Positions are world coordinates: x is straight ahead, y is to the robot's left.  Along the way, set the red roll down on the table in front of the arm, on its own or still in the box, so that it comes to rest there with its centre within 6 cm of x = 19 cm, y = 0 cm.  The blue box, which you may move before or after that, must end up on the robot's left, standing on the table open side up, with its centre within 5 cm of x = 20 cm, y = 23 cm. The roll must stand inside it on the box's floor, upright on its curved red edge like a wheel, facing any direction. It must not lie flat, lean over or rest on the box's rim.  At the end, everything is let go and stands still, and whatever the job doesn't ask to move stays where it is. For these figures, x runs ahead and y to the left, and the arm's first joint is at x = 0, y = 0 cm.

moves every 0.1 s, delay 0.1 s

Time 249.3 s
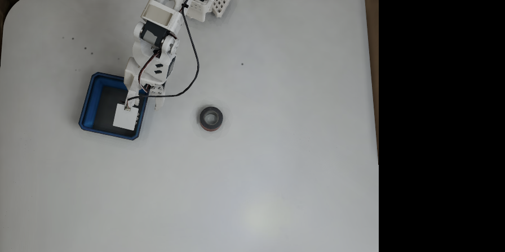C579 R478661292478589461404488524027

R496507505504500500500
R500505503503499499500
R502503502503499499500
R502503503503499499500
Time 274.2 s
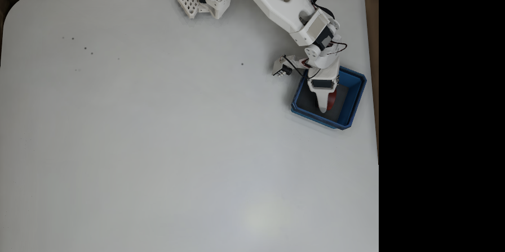C579 R564675300534590472527519595043

R500500500500500500505
hold
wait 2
R497491505
R494480510500499500500
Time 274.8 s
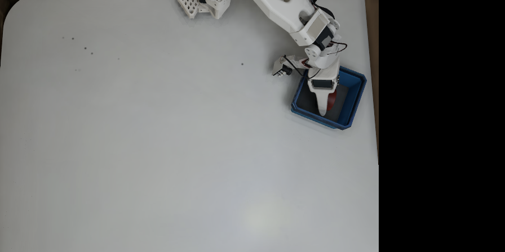C579 R564675300534590472527519594050

R492471510
R490471511
R487460511
R485452511
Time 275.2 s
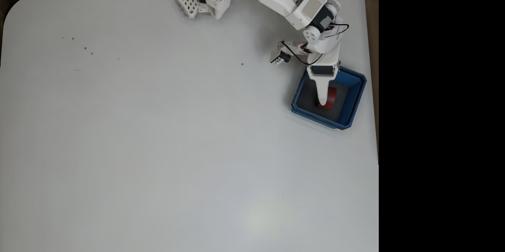C579 R559663304534590473527518595050

R492470505
R499492500
hold
hold
